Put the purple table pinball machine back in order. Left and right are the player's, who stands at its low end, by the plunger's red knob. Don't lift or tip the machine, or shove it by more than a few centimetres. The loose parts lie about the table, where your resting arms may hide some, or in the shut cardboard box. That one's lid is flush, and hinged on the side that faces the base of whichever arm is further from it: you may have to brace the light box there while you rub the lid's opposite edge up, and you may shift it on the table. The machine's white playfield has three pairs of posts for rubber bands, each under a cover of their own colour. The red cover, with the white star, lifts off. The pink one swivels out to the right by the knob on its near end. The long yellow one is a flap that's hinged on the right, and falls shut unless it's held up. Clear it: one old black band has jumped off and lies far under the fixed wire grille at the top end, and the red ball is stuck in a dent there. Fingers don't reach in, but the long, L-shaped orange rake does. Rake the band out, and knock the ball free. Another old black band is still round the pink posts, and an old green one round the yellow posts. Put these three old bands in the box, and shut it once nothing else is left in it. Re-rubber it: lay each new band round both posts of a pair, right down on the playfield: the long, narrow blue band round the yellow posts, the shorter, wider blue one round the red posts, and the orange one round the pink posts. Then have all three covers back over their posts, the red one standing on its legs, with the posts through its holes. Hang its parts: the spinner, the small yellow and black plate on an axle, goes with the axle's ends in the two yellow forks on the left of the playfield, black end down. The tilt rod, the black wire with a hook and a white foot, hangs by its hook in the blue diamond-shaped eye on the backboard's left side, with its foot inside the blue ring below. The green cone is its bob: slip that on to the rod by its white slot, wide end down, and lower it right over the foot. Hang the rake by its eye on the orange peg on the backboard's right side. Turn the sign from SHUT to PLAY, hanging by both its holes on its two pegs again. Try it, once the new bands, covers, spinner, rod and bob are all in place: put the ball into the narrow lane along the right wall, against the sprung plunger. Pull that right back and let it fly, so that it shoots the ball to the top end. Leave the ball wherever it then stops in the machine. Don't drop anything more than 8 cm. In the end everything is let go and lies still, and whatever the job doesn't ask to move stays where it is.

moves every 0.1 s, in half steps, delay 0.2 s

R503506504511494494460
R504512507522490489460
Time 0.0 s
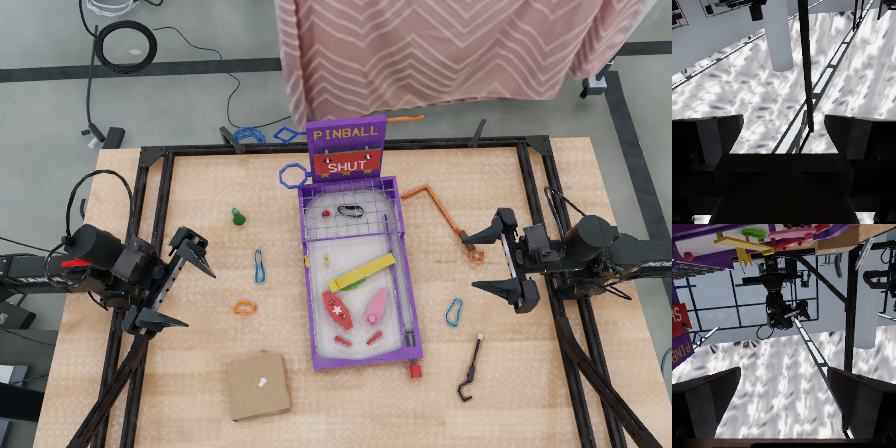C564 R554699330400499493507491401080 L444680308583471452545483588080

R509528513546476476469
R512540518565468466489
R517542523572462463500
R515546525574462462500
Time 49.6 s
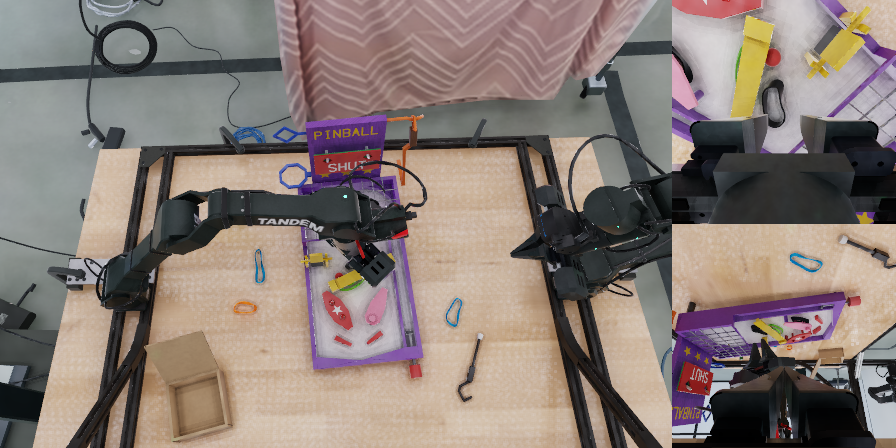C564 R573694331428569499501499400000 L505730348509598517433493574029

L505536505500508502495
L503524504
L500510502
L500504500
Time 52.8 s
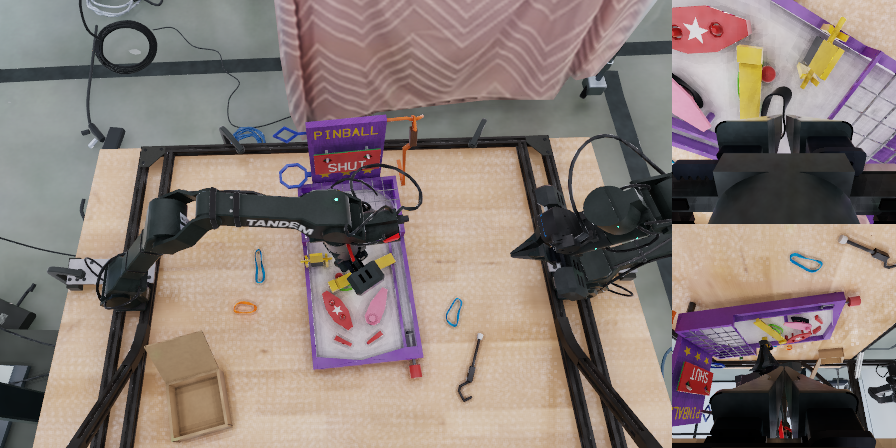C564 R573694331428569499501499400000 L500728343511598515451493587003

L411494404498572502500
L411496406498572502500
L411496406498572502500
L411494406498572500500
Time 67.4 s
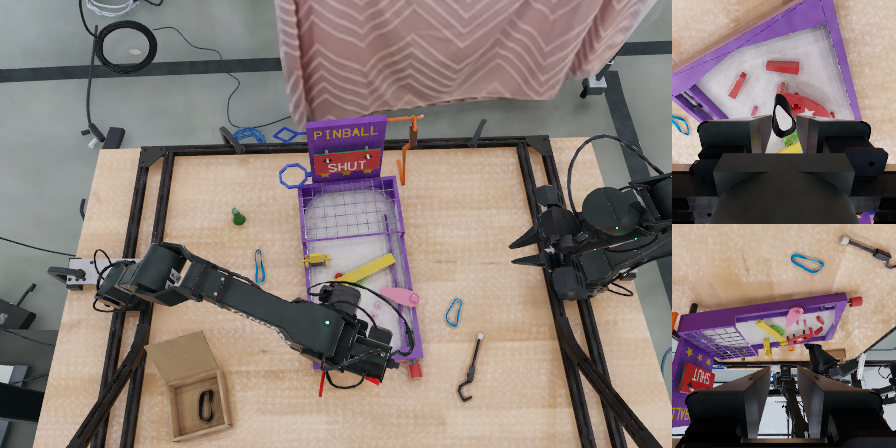C564 R573694332428570500500499400024 L497727309518590540406504534023

L383488436489468498500
L383486438489468496500
L381488438491468498500
L381488438491468498500
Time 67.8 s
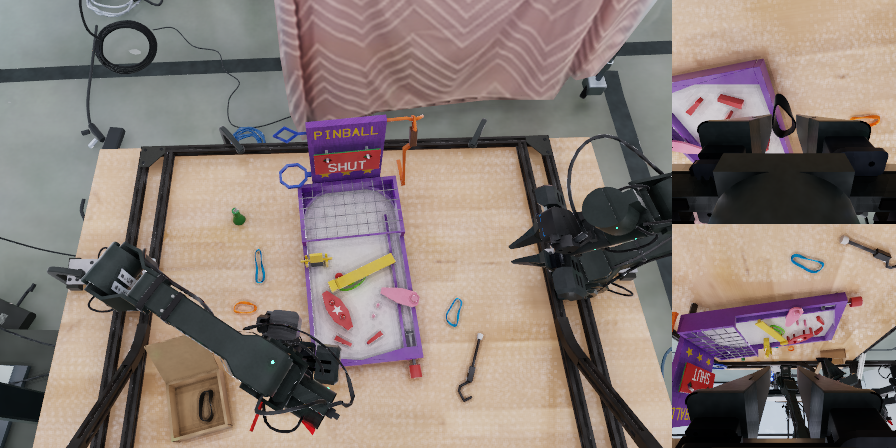C564 R573694332428570500500499400024 L474725296512592537401508512023

L381488438489468498500
L386488440489470498500
L392488442491470498500
L418506458501476504500
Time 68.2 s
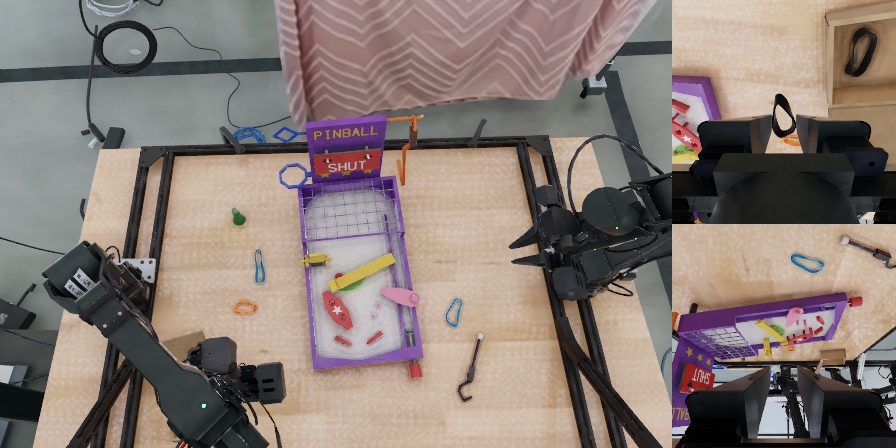C564 R573694332428570500500499400024 L453722285507594534401510492023

L439526470508484511500
L469536486513492512500
L487536495515496511500
L500522500509498506500
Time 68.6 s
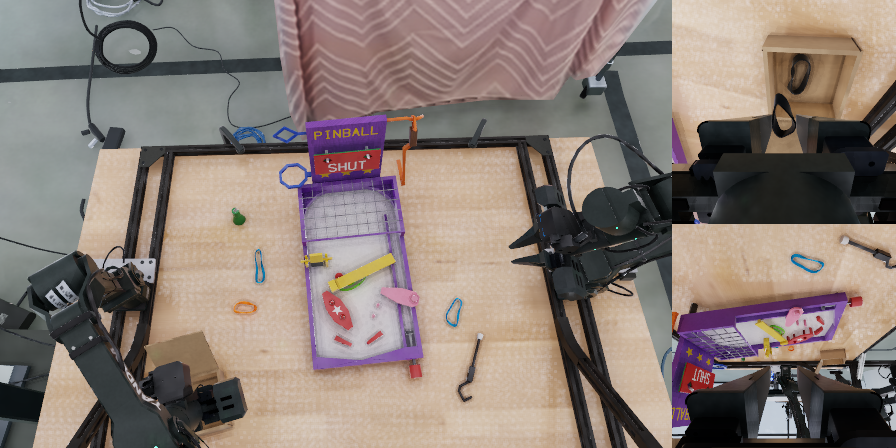C564 R573694332428570500500499400024 L435724275498593536403508475023

L500506500
hold
hold
hold
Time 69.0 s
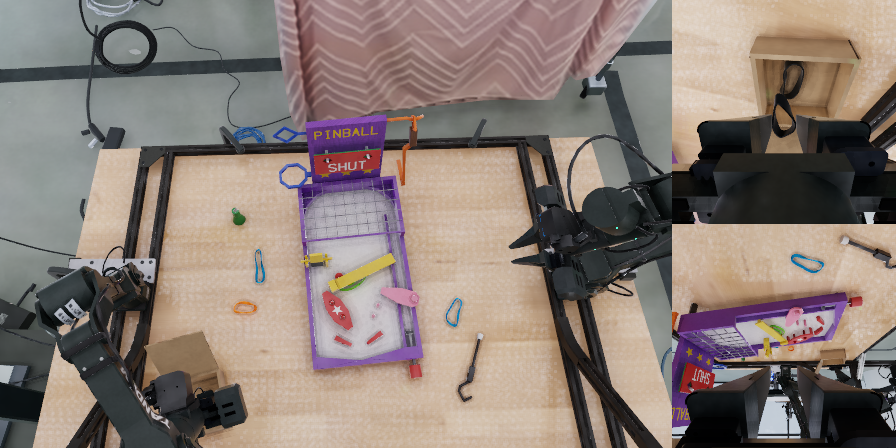C564 R573694332428570500500499400024 L434728275494591541404506474023

hold
L502518498
L501534496498502502500
L500556498
L500566498
L498554500
L500538500
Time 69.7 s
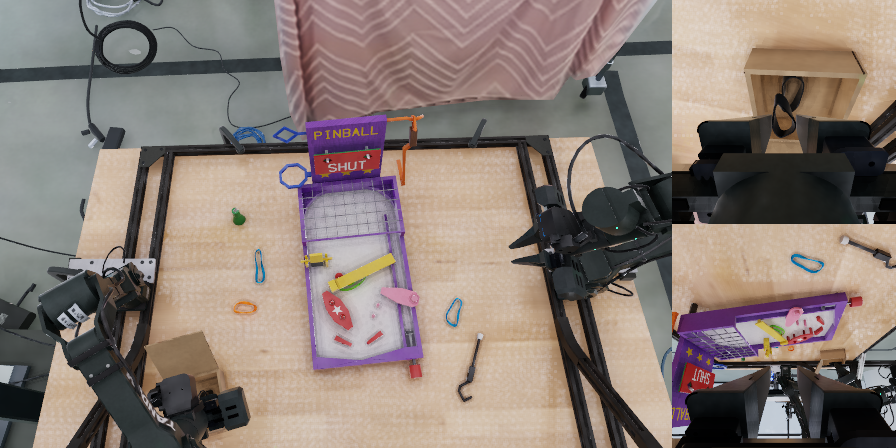C564 R573694332428570500500499400024 L434733274495592540403505475023

L500518500
L500506500
L500500500
hold
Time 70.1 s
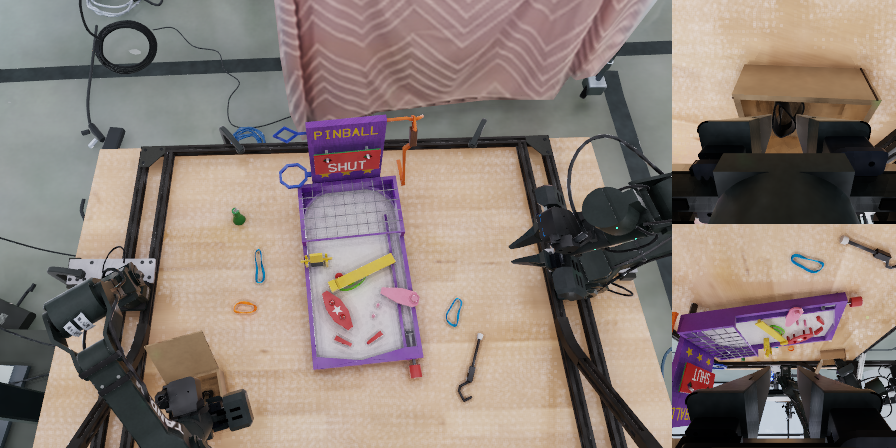C564 R573694332428570500500499400024 L434742274494592540403505475023

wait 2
L498502500500498500514
L498502500500498500510
L498502502500500500506
hold
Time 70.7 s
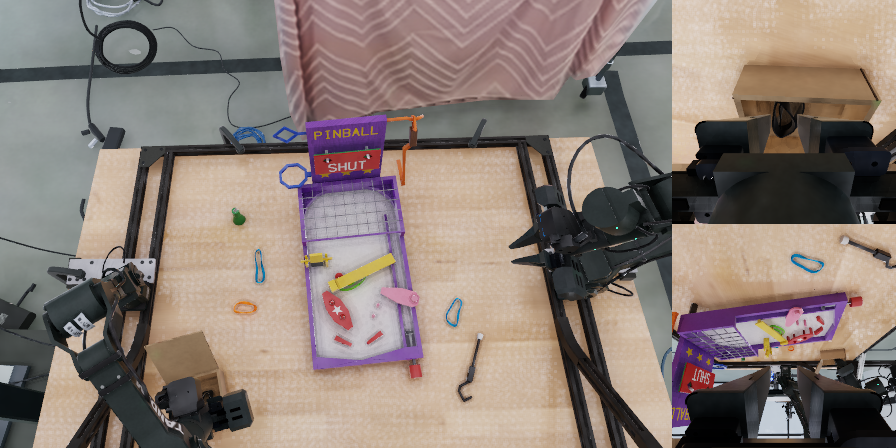C564 R573694332428570500500499400024 L434742274494591540403505475029

hold
hold
L500478500
L500458500
L500436502
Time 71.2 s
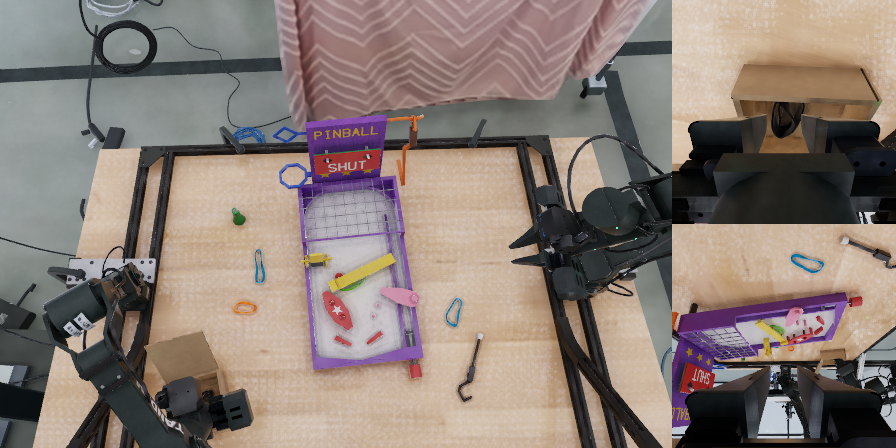C564 R573694332428570500500499400024 L434741274494591540403505475033

L501426504
L512446520493520507500
L523472534486538513500
L541492559478564523500
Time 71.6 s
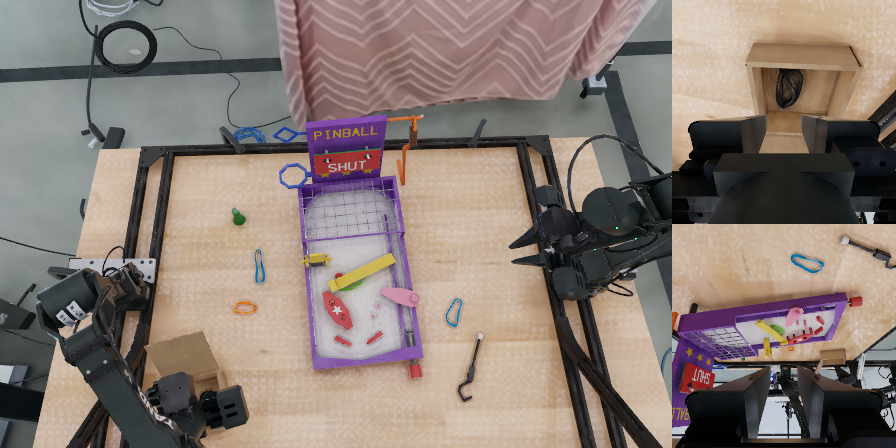C564 R573694332428570500500499400024 L434729275494592539403504476033

L552496573471580528500
L554500585468590533500
L550502584468592533500
L538510584468592531500
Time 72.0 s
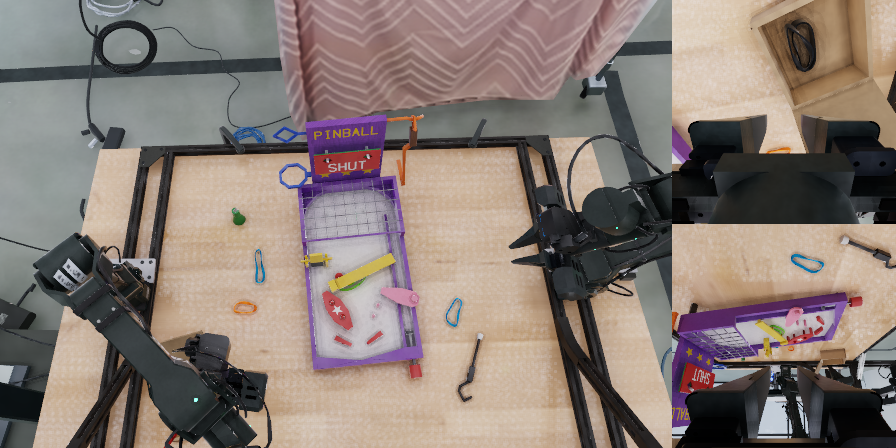C564 R573694332428570500500499400024 L443727287492596526403486522033

L532514585465592530500
L521524585464592532500
L514530587464594532500
L502538581466584531500
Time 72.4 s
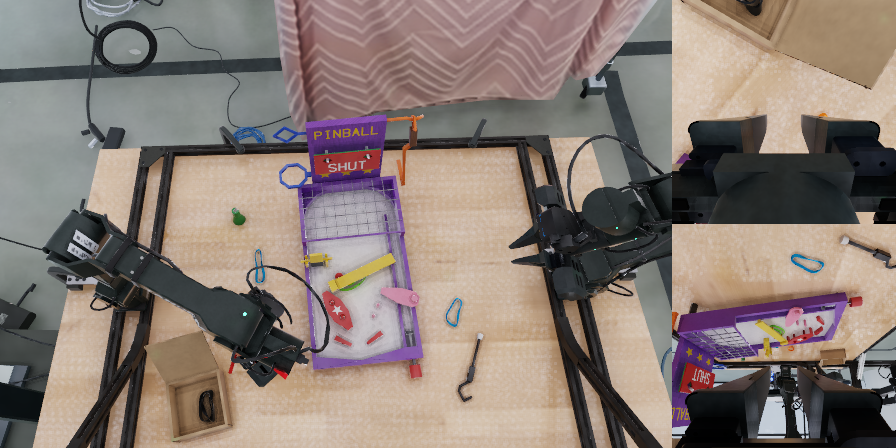C564 R573694332428570500500499400024 L450728303483598512434480572033

L495542575467576529500
L492532551476554521500
L495522534484534513500
L499510515495514505500
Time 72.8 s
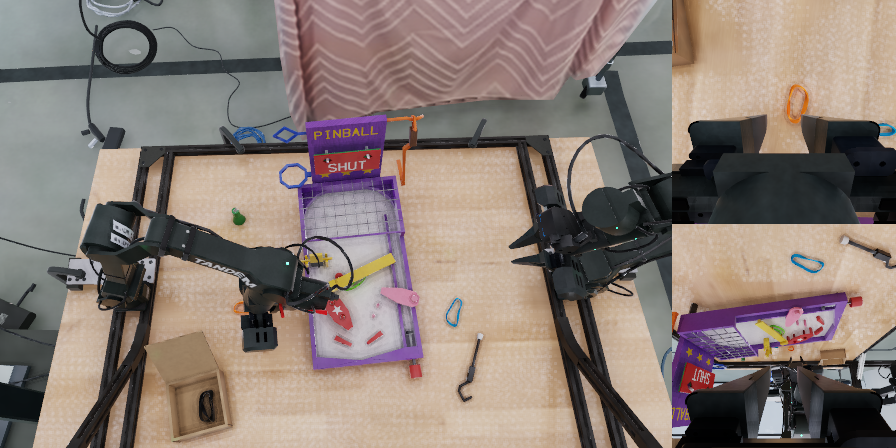C564 R573694332428570500500499400024 L451736321464593501494496600033

L499504506
hold
hold
hold
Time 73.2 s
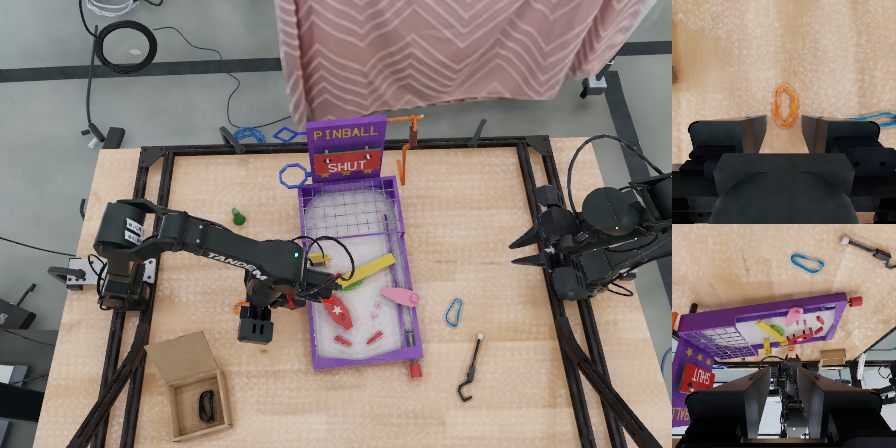C564 R573694332428570500500499400024 L451738323460592500504501600033

L496510499500500500506
L490522500500500500506
L485534499500502502505
L484540499
L486530501
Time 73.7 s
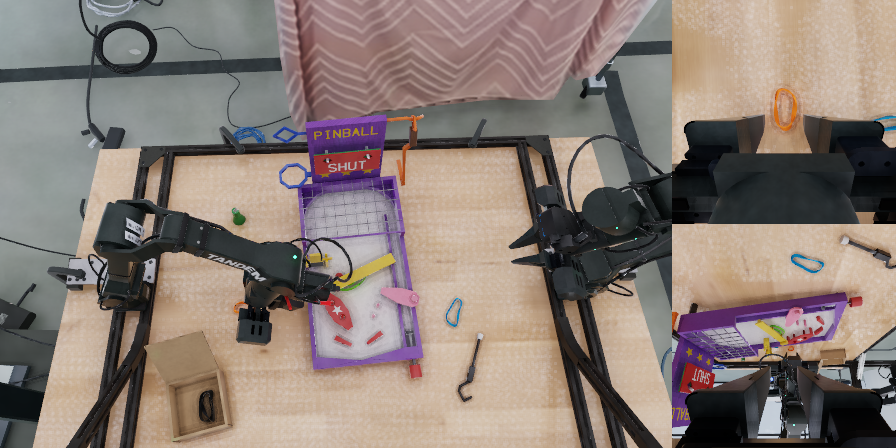C564 R573694332428570500500499400024 L450741323460592501505501600038

L492520502
L496508501
L498504500
hold
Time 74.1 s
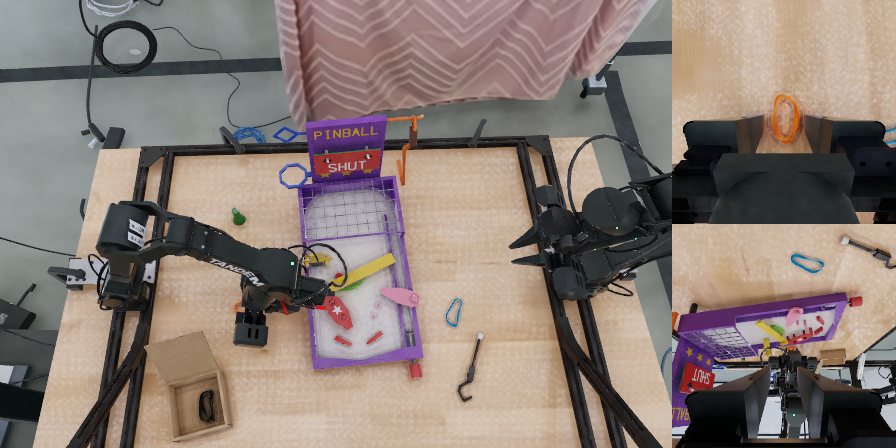C564 R573694332428570500500499400024 L447746323459591501505501600038

hold
L498502500500500500494
L498502500500500500494
L498502498500500500488
L498500498500500500488
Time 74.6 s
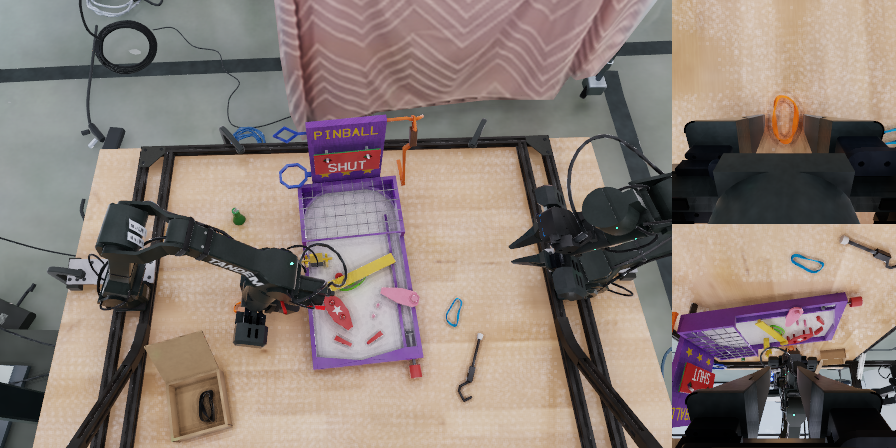C564 R573694332428570500500499400024 L447746324459591501505501600036

L500500500500500500488
L500500500500500500488
L502500500500500500494
L502500500500500500494
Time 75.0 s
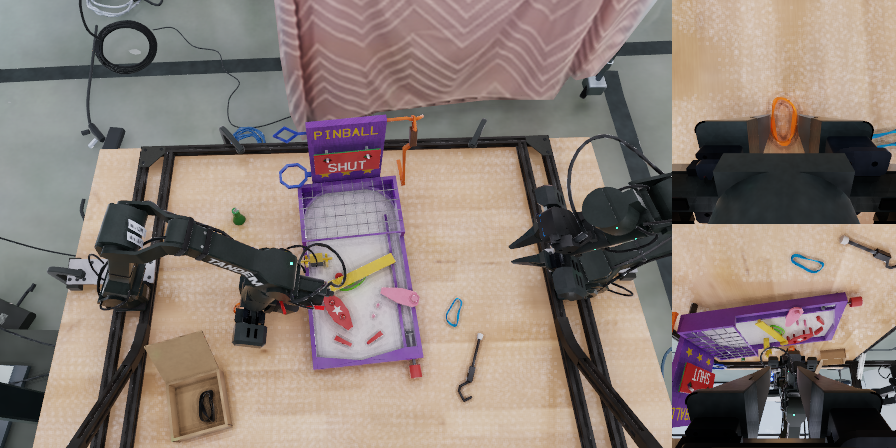C564 R573694332428570500500499400024 L447746324459591501505501600025

L500500500500500500494
L500500500500500500504
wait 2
L500482500
L500462500
L512452498500510498500
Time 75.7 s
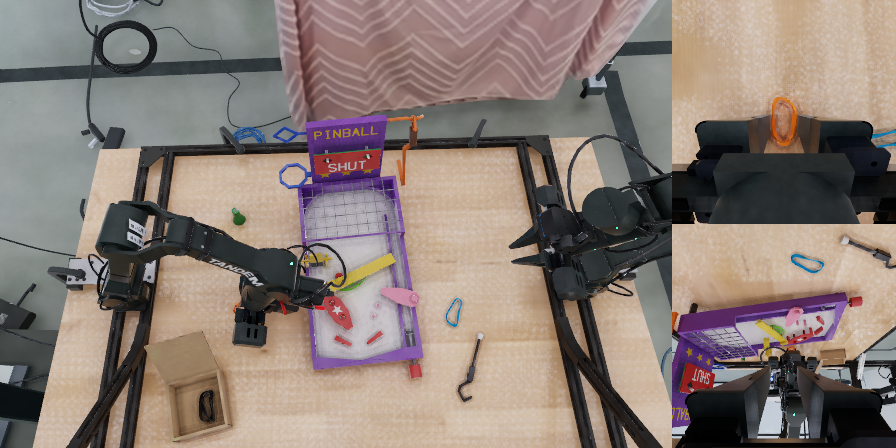C564 R573694332428570500500499400024 L447746324459591501505501600025

L520452496502518498500
L549464488503544493500
L574474483502566489500
L596476478504586489500
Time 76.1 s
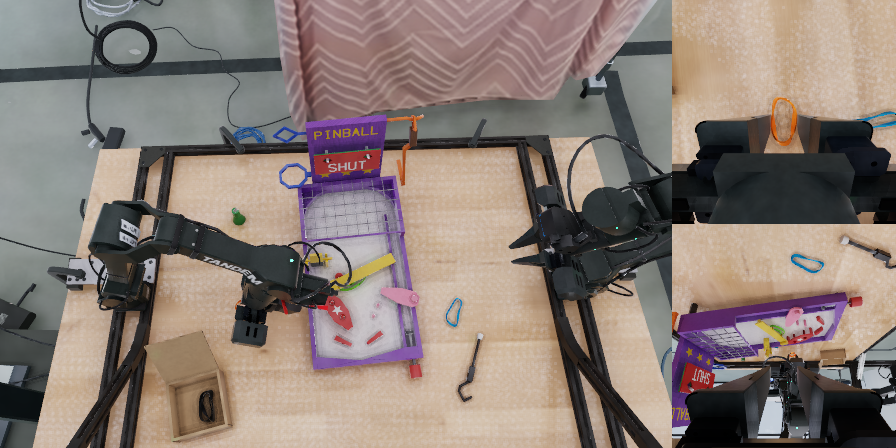C564 R573694332428570500500499400024 L450738323461592505514500599025

L605476477503594487500
L612474479506598491500
L617474482511598494500
L620476488516598497500
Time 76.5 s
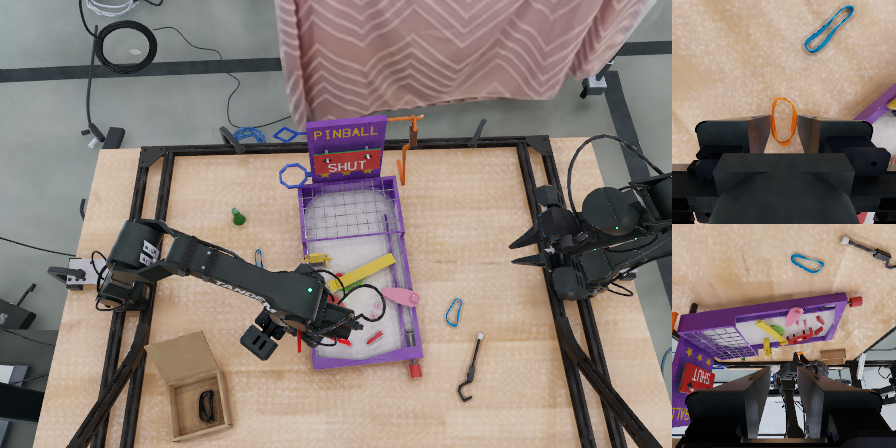C564 R573694332428570500500499400024 L470734318478594526567496574025

L623478491518598500500
L627480503519596502500
L631480510521594502500
L611484516519578502500
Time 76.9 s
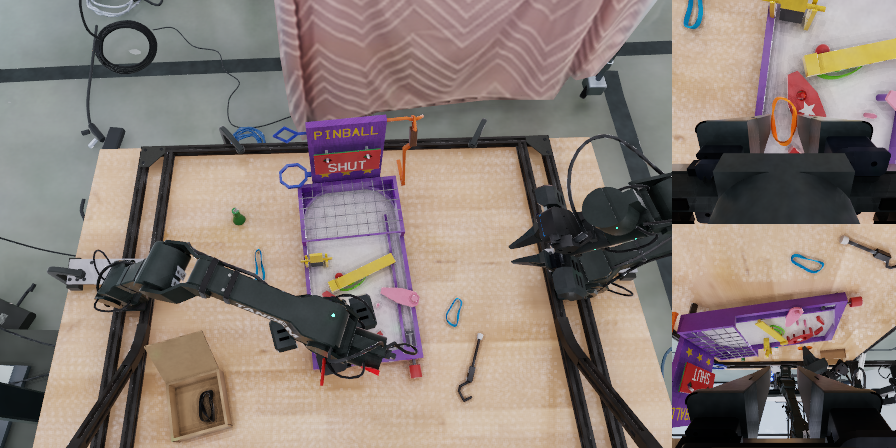C564 R573694332428570500500499400024 L494730315502591542599492513025

L591490516515562501500
L555508511508536500500
L528520507504518499500
L509514502502506500500
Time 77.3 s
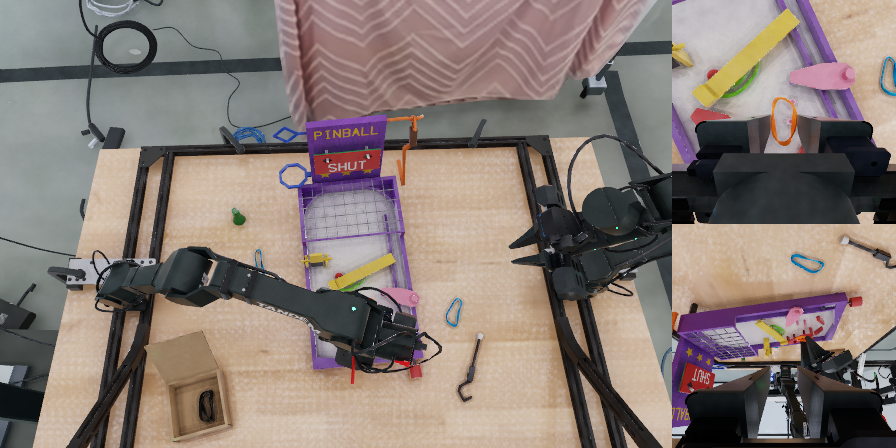C564 R573694332428570500500499400024 L513729317521587544594495465025

L502504502
hold
hold
hold
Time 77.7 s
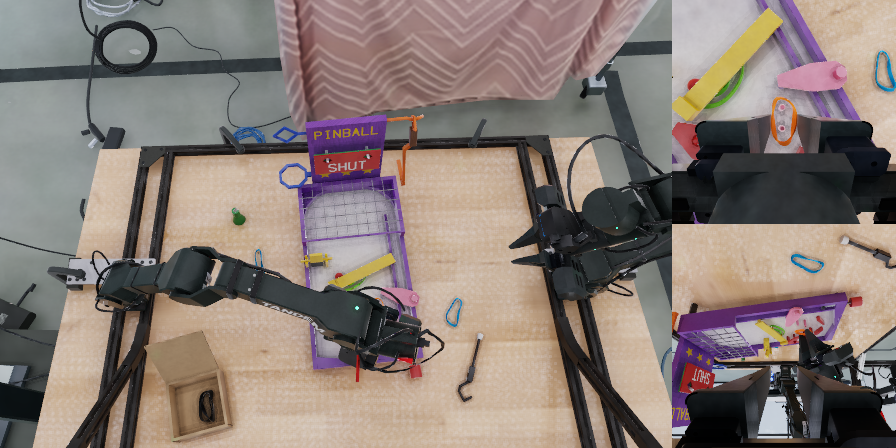C564 R573694332428570500500499400024 L516732318525586544591495458025

L500500500509500496500
L500502500517500492500
L500506500526498489500
L500506500528498486500
L500508502524498487500
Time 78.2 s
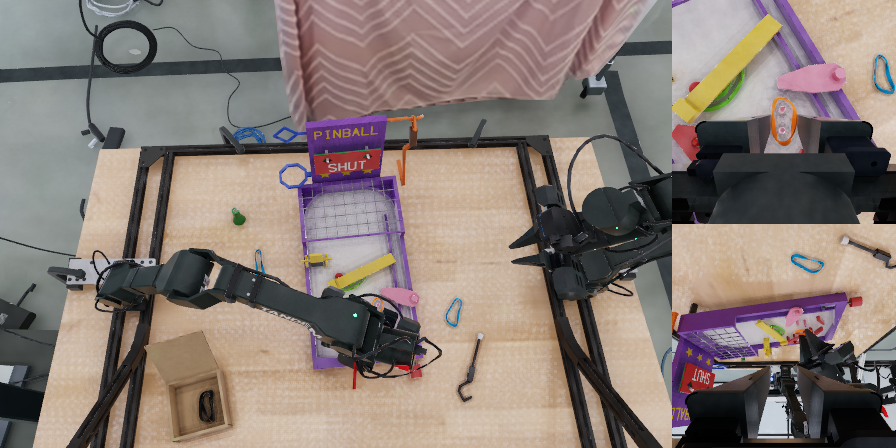C564 R573694332428570500500499400024 L516732319528582551590496457025

L500516500519500492500
L501514506506500499500
L502512510496500503500
L502508508489500504500
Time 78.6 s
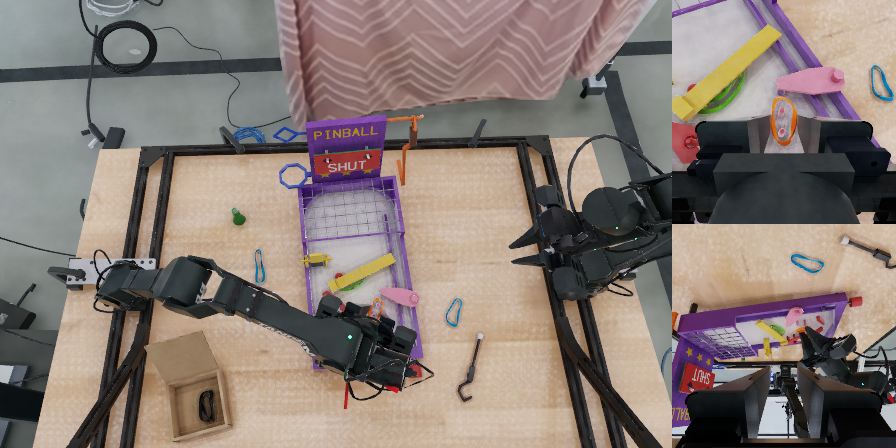C564 R573694332428570500500499400024 L517734318533572562590495457025

L500506502485500507500
L500504500483500508500
L500504498483500508500
L500510500481500508500
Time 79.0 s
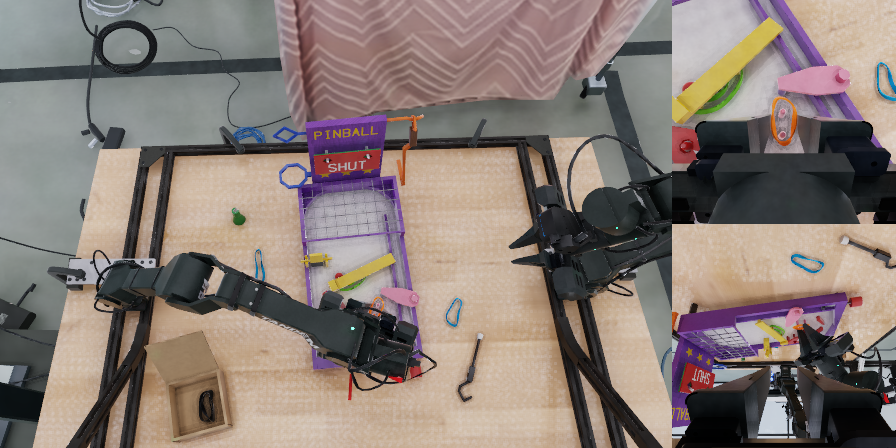C564 R573694332428570500500499400024 L517736320530577556591495458025

L500512498479500508500
L500518498485500507500
L500524500491500506500
L500516500
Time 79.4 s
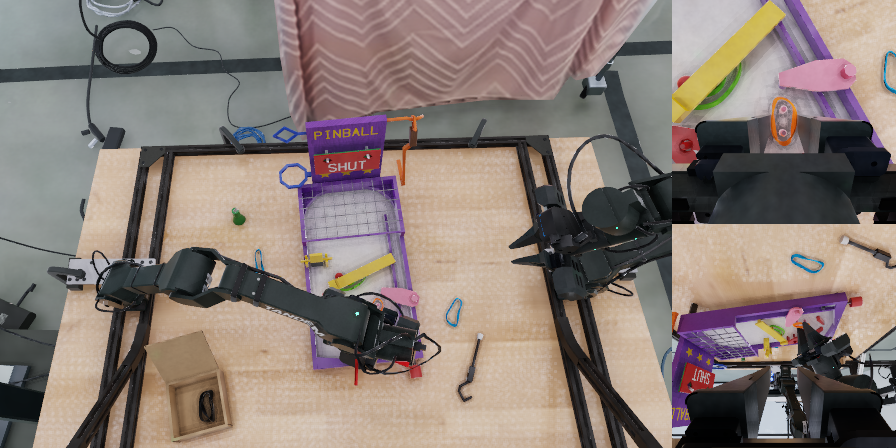C564 R573694332428570500500499400024 L517737320526585546591494459025

L500506500
hold
hold
L500500500500500500514
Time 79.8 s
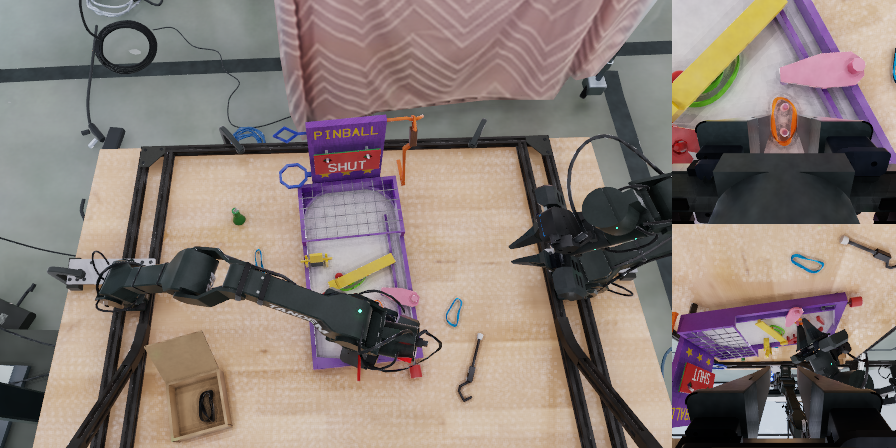C564 R573694332428570500500499400024 L517740320524587544591495459025

L500500500500500500510
L500500500500500500506
hold
hold
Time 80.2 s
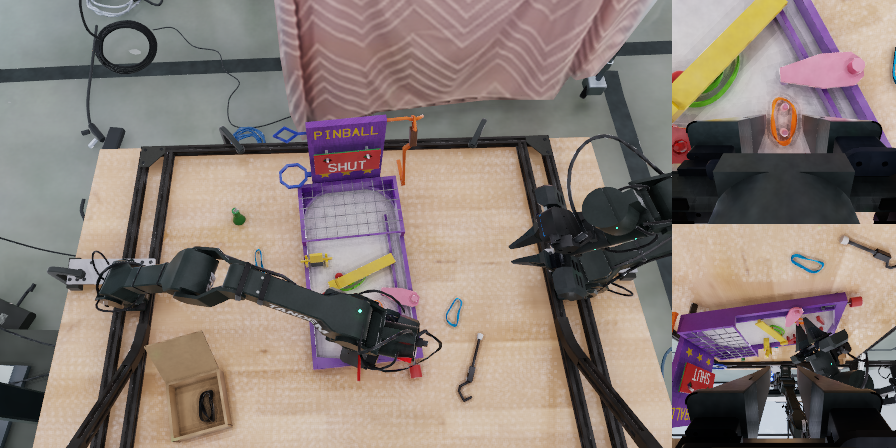C564 R573694332428570500500499400024 L517740320524587544591495459035

hold
L498482498
L499462496
R487512498500504492500 L493446497497496496500
R474524495499506486500 L485438497495494495500
R445546489498512470500 L456452503482478489500
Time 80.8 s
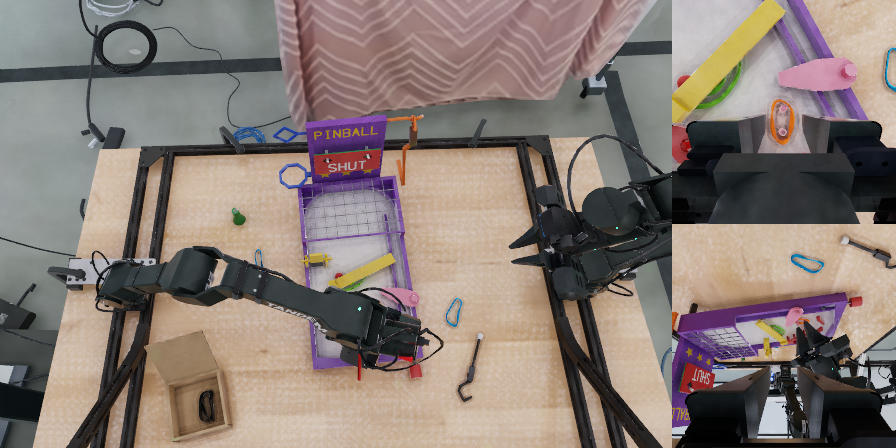C564 R572695331429571500500499400024 L516735319524587544591495459035

R423564485498518458500 L432462508468462482500
R411574483498520451500 L404466511456446474500
R409576482498522449500 L389460514449438470500
R407576482498522449500 L380458512445434468500
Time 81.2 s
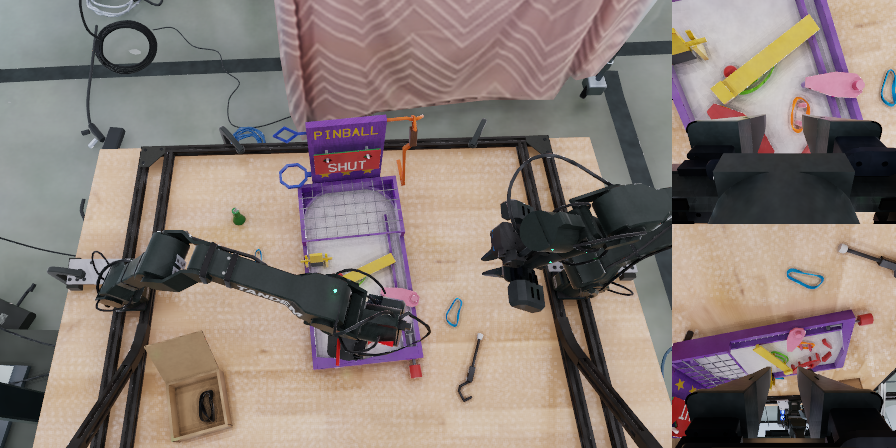C564 R561705329449586505490500400024 L506725320525590535596482479035

R408576480497522447500 L380458512443434469500
R421564483497518456500 L380456512445434468500
R434554487499516464500 L380454514445434468500
R460552494500510478500 L380454514445434468500
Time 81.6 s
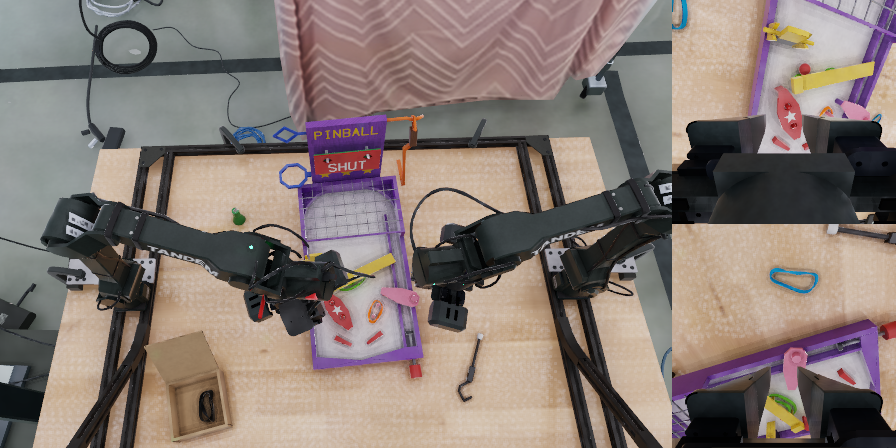C564 R543721325484598509476505403024 L483716323534593514587463534035

R480554500500506488500 L382454514445434468500
R492542502 L382454514445434468500
R496532501 L383452516447434468500
R498514500 L391458516449438472500
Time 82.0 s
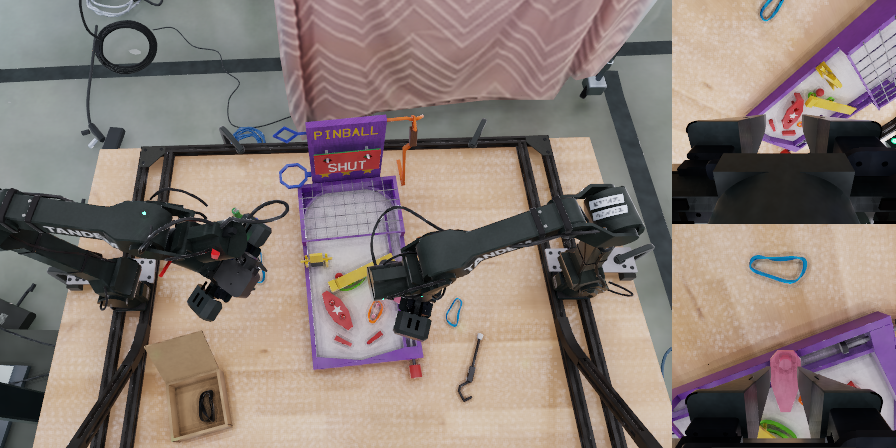C564 R536732324499600510471509405024 L459705326552586501551469581035

R498504500 L399460514454444475500
L428472508468460482500
L454482505479476488500
L480492502491490494500
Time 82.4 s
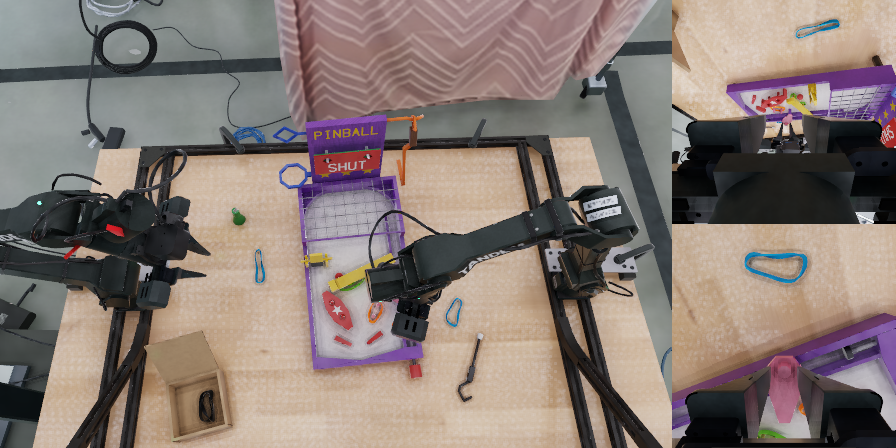C564 R535735324499600509471509405024 L437696329568573499508494599035

L495496503
hold
hold
hold
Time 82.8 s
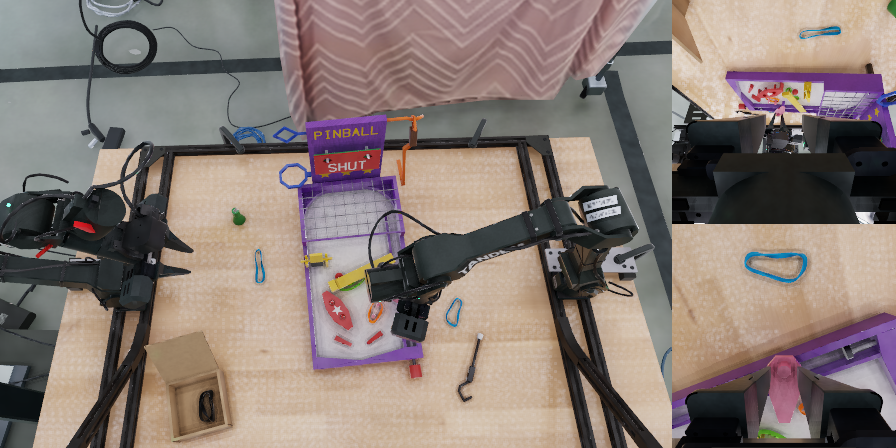C564 R535735324499600509471509405024 L433694330572570499501500600035

hold
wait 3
R502500500500498500487
R500500502500500500487
R500500500500500500492
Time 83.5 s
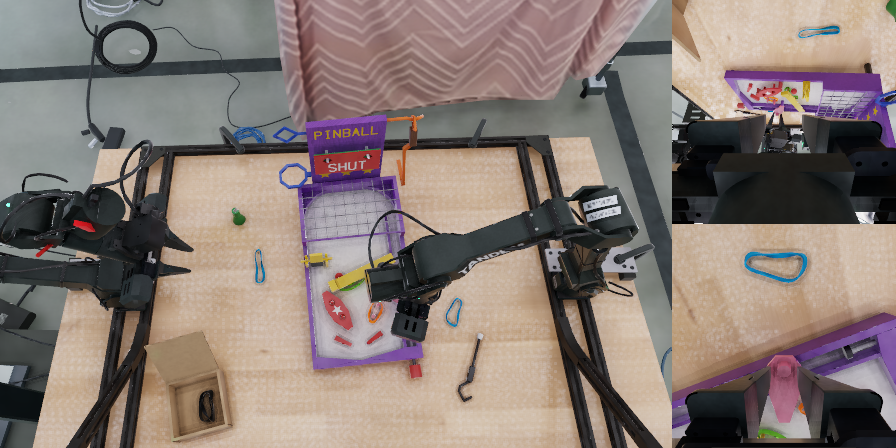C564 R535735324499600509471509405022 L433694330572569500500500600035

hold
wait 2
R496500493500514502500
R493502487498528502500
R487502476497550505500
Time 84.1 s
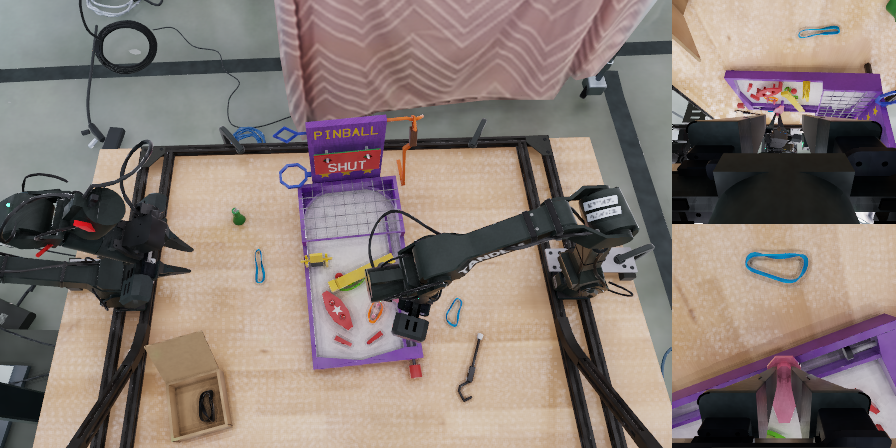C564 R535735324499600509470509405012 L433694330572569500500500600035

R482500471497566507500
R477500468497572507500
R472500473497572507500
R469500478499570506500
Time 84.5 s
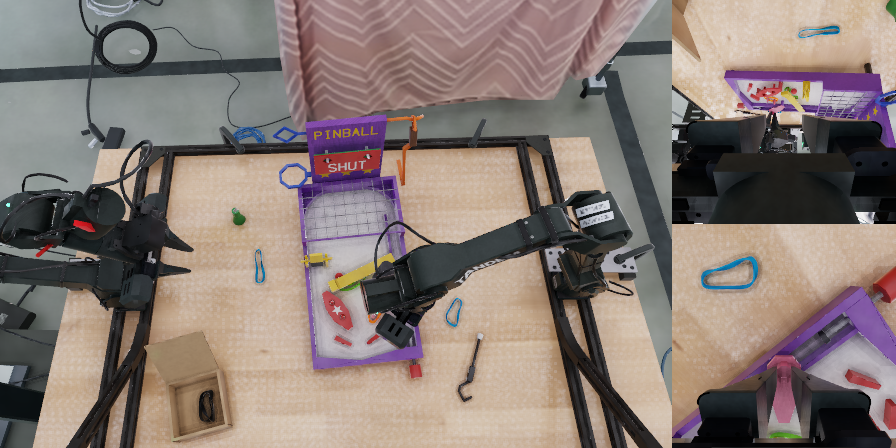C564 R533735319499600509438506422012 L433694330572569500500500600035

R469500478499572506500
R466498484497572507500
R463500489497572507500
R462498493497570507500
